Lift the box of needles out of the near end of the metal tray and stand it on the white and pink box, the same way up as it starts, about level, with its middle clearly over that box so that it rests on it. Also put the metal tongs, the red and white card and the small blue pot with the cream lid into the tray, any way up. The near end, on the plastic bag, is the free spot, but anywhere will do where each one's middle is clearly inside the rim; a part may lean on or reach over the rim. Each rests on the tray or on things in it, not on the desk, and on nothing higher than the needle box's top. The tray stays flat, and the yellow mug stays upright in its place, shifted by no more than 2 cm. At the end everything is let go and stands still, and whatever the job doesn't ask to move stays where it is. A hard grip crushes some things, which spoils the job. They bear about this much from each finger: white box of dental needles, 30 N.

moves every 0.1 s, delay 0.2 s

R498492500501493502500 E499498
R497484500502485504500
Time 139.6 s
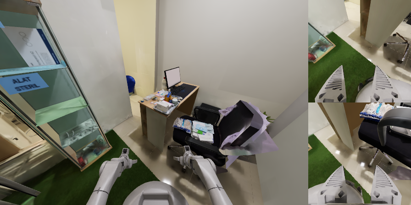C532 R560713344500587549600499501119e551608227 L444717340499589546600502499119e433607226 E500533

R500480498502481504500
R502479497501481503500
R501476498501481502500
R500475498502481502500
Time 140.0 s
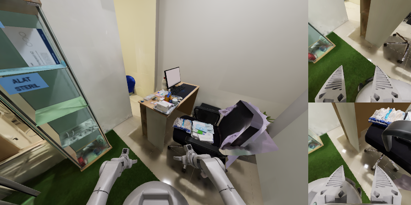C532 R558707344485585550598505521119e563608225 L444717340499589546600502499119e433607226 E500533

R500472498502481501500
R500470498501481500500
R500466497500480499500
R501462499501480497500
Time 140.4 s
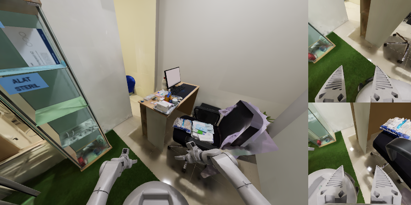C532 R557697343469584545589508546119e580605225 L444717340499589546600502499119e433607226 E500533

R502457498501481495500
R501454496500482494500
R502450493499483491500
R503448493499484488500
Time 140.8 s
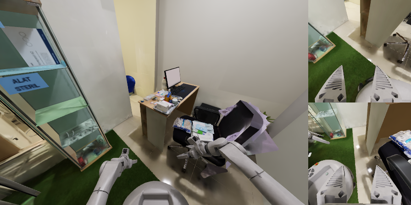C532 R557681341461585536573505568119e596599231 L443717340499589546600502499119e433607226 E500533

R505445493500487485500
R508443494500490483500
R508444494501490484500
R508463503502496488500
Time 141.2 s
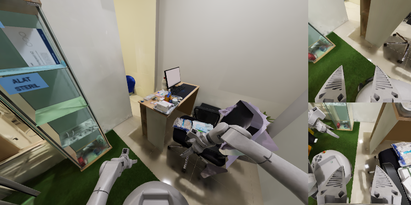C532 R557661336469592526558496582119e609589241 L443717340499589546600502499119e433607226 E500533

R511463500501499487500e542401562
R502478495499501489500e536408560
R517455498502503481500e532378580
R530436496503505474500e519363590
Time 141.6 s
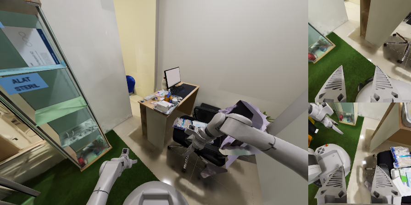C532 R554651334476595522548491587119e616578253 L443717340499589546600502499119e433607226 E500533

R539434499504507476500e515376574
R548435500504509478500e513388555
R554440502504511480500e512402538
R552446504505511483500e510418524
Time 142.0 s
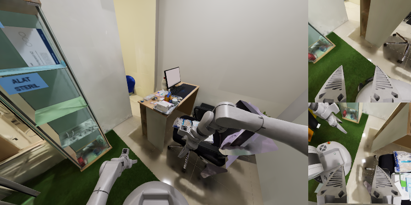C532 R547650332482596520541489590119e620562269 L443717340499589546600502499119e433607226 E500533

R546437504506509480500e498422534
R534429506506507477500e483419546
R522443508506504482500e483439538
R518457512505502486500e487456526
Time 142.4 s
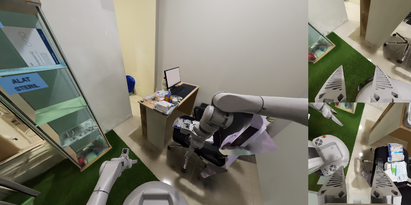C532 R556639328498598520545482587119e621543279 L443717340499589546600502499119e433607226 E500533

R511473516505501493500e493475513
R502490510503500498500
R499498502
hold
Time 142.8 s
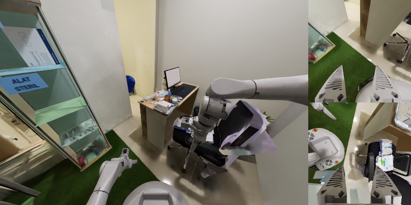C532 R561627330513596524544473585119e617530287 L443717340499589546600502499119e433607226 E500533

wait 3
B504503498
B509505498
B513507497
B517509497
B518510497
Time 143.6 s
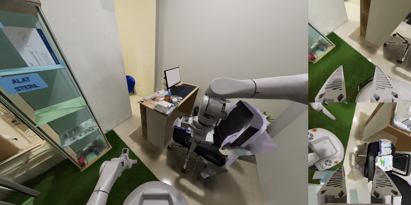C532 R561627331513596525544472585119e617530288 L443717340499589546600502499119e433607227 E500533

B519510497
B519510497
B519510497
B520511497
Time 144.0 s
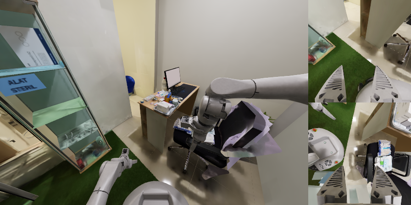C533 R566629335513596525544472585119e622532293 L449720344499589546600502499119e439610230 E500533

B520511497
B520511497
B519511497
B519511497
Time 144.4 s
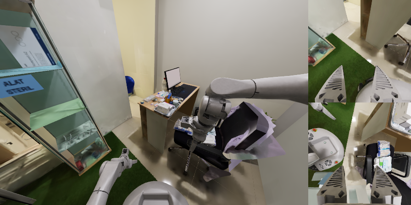C532 R563626334513596524546472585119e618529290 L446716345500589546600502497119e434607232 E500533

B519510497
B519510497
B519510497
B519511497
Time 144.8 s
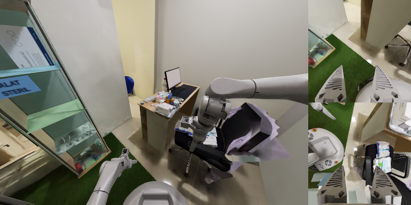C533 R564629337513596525543472586119e621532296 L447719346498589546600502500119e438609232 E500533

B520511497
B520511497
B520511497
B520511497
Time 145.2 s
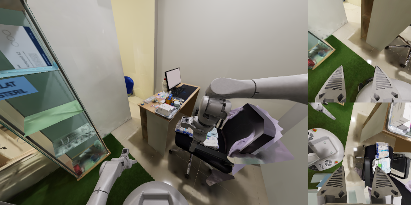C533 R563629336513596525544472585119e619531294 L445719345499589546600502500119e435609231 E500533

B519510497
B519510497
B519510497
B519511497
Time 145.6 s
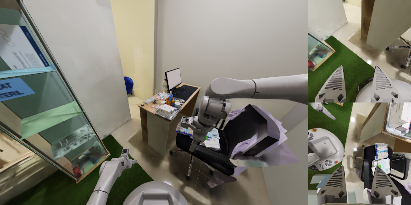C532 R563629334513596525544472585119e619531291 L445719343499589546600502499119e435609229 E500533

B519511497
B519511497
B519511497
B519510497
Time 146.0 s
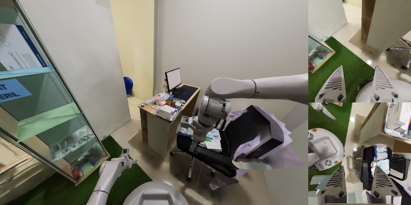C533 R566628332513596525543472586119e622531290 L449719341498589546600502500119e439609226 E500533

B519510498
B520510497
B520511497
B520511497
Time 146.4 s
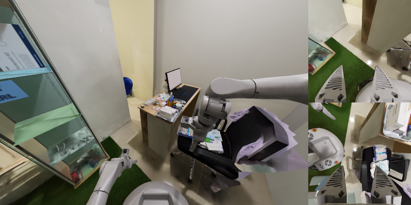C532 R558629337513596525543472586119e615532295 L441719345498589546600502500119e432610231 E500533

B520511497
B519511497
B519511497
B519510497
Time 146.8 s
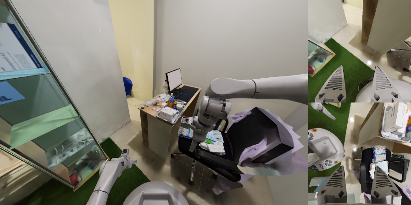C533 R561629336513596524545472585119e616531293 L443719348499589546600502498119e431609234 E500533

B519510497
B519510497
B519511497
B519511497
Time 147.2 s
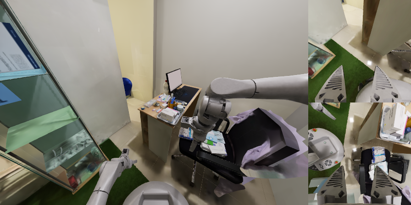C532 R566627335513596525544472585119e621530292 L448718344499589546600502499119e438608230 E500533

B519511497
B520511497
B520511497
B520511497
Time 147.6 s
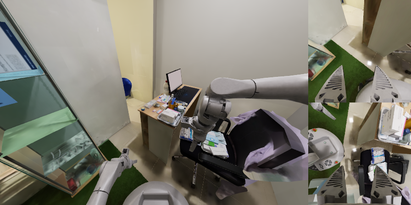C533 R564629335513596525544472585119e620532292 L446719344499589546600502499119e436610230 E500533

B519510497
B519510497
B519510497
B519511497
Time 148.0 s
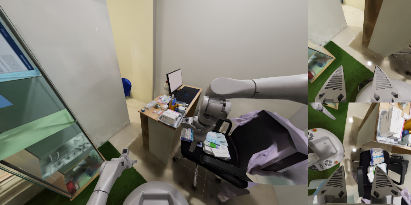C533 R564630334513596525543472586119e621533292 L447720343498589546600502500119e437611229 E500533

B519511497
B519511497
B519511497
B519511497
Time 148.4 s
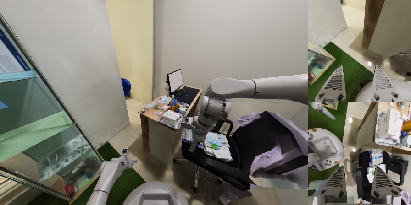C532 R563627335513596525544472586119e619530293 L445717344499589546600502500119e436608230 E500533

B520511497
B520510497
B520510497
B519510497
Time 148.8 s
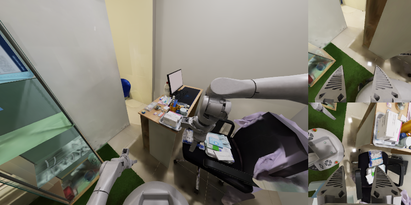C532 R563625336513596525543472586119e619528294 L445715344498589546600502500119e436606230 E500533

B519511497
B519511497
B519511498
B519511498
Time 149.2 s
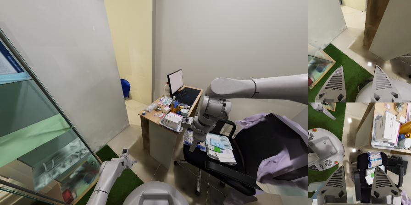C533 R568629334513596525544472585119e624532291 L451719343499589546600502499119e441609229 E500533

B519511497
B519511497
B519510497
B520510497
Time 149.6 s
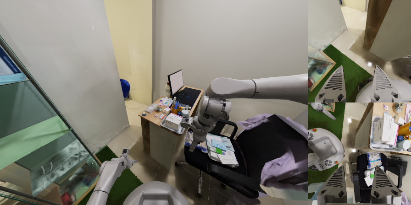C533 R566625332513596525544472585119e621528290 L448715342499589546600502499119e438606228 E500533

B520510497
B520511497
B519511497
B519511497
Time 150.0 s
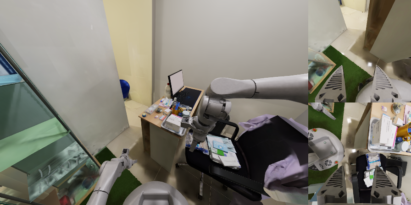C533 R563628333513596525544472585119e619530290 L446718343499589546600502499119e435608229 E500533

B519511497
B519511497
B519511497
B519511497
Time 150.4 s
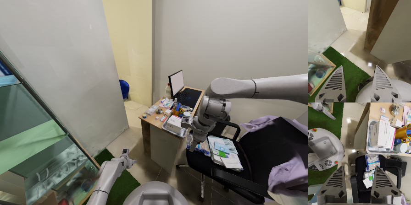C532 R563627337513596525544472585119e619530294 L446717346499589546600502499119e435608232 E500533

B519510497
B519510497
B519510497
B520511497
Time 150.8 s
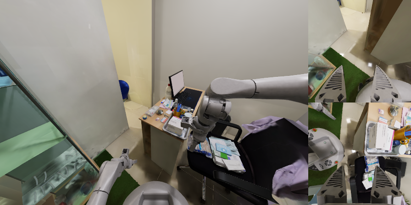C533 R565628336513596525544472586119e621531294 L447719345498589546600502500119e437609231 E500533

B520511497
B520511497
B519511497
B519511497
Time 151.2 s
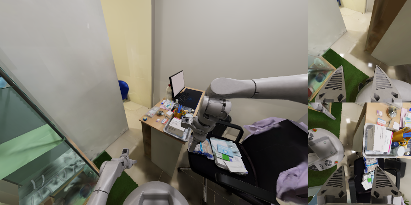C532 R564629332513596525543472586119e620532290 L447719341498589546600502500119e437610227 E500533

B519511497
B519511497
B519510497
B519510497
